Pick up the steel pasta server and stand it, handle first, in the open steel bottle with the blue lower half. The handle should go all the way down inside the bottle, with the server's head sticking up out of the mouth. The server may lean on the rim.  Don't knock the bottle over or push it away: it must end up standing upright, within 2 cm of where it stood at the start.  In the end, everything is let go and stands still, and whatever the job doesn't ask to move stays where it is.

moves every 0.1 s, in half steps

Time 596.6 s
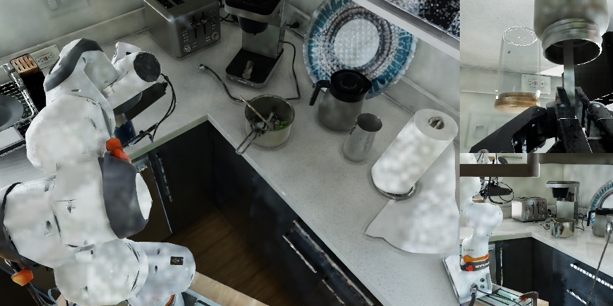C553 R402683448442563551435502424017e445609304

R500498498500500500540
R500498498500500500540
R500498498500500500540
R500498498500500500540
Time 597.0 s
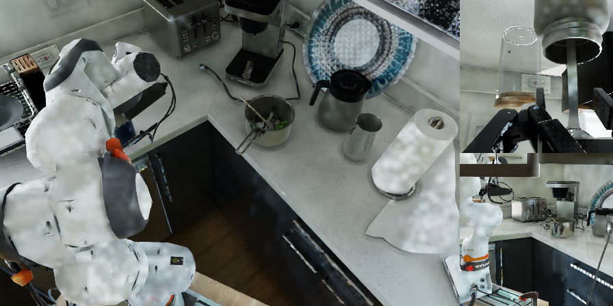C553 R402683448442563552435502424056e445609304

R500500498500500500537
R500500498500500500527
R500502500500500500517
R500502500500500500508
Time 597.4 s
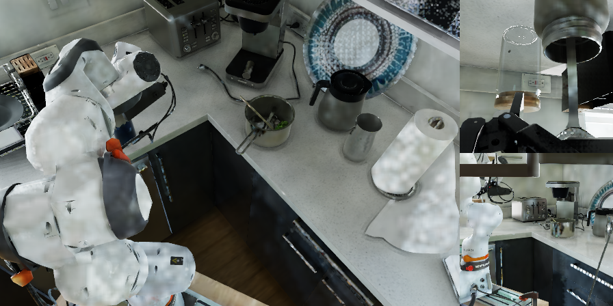C553 R402683448442563552435502424088e445609303

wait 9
R508494491
R517490485
R542476463
R564462443
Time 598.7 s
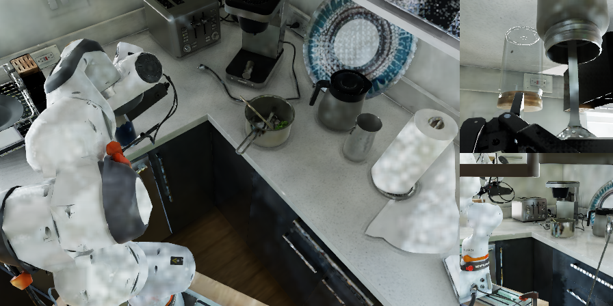C553 R405682447443563553434503425088e445610301

R583450420
R594442404
R588448405
R575456411
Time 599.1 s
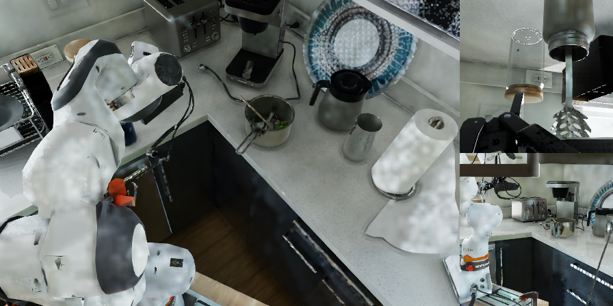C553 R418674438442562553435505424088e446612288

R553470429494500501500
R535482446492500500500
R521494463492502500500
R512502478490502500500
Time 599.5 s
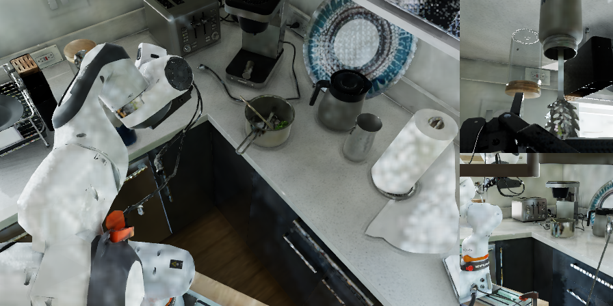C553 R423670431442561554435505424088e445615280

R507504485490502500500
R507504487490500500500
R506502489492500500500
R508502489492502500500
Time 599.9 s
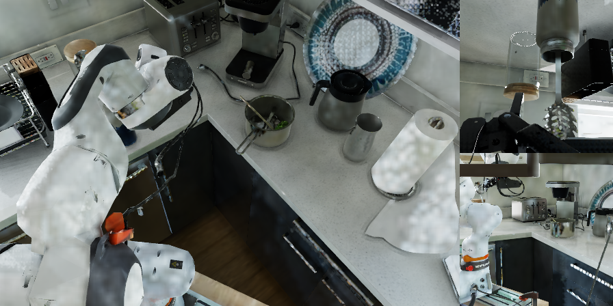C553 R423671430442562552435503424088e445615279

R507500493494502501500
R503496494
R500496498
R498496502
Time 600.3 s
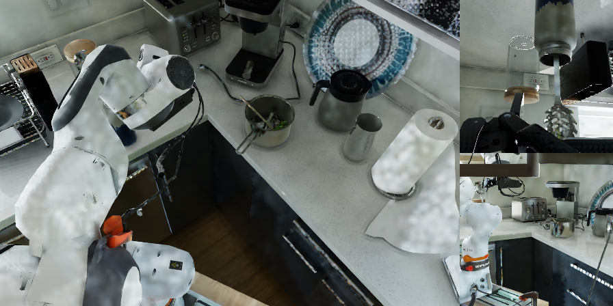C553 R424671429442563552434501424088e444615279

R497496504
R497498504
R497498504
R497498504
R497500504
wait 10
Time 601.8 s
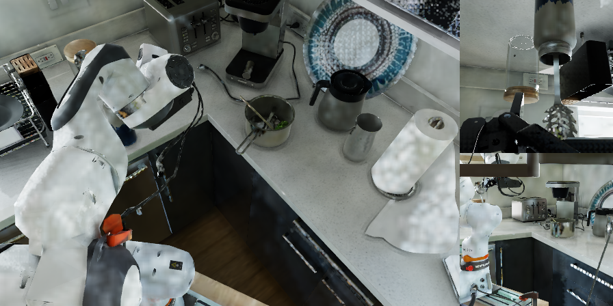C553 R423671430442563551435501424088e444615279

hold
hold
hold
hold
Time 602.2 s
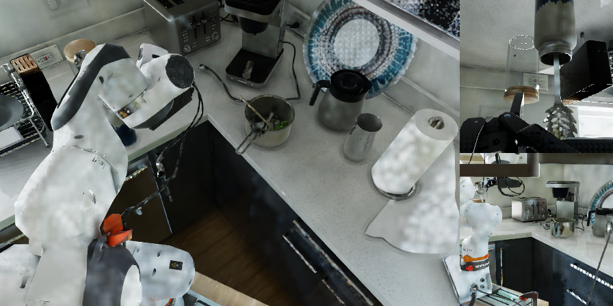C553 R424671430442563551435501424088e444615279

hold
hold
hold
hold
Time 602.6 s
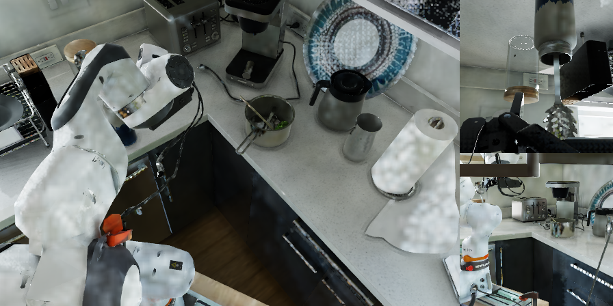C553 R424671430442563551435501424088e444615279

done
